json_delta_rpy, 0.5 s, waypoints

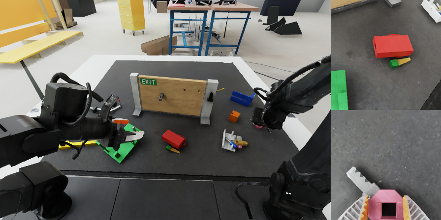R 344 -412 17, 45 -20 -87, -41 -91 -1, 29. L 184 107 154, 49 -71 -50, -72 -65 22, 90. Camera -123 -2 487, 76 2 -65, 2 -100 0

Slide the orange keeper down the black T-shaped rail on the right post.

{"right": {"position": {"x": -0.6, "y": -3.8, "z": -2.9}, "rotation": {"roll": -0.9, "pitch": 0.1, "yaw": -0.8}, "grip": 0.16}, "left": {"position": {"x": -0.1, "y": 0.1, "z": -0.3}}}
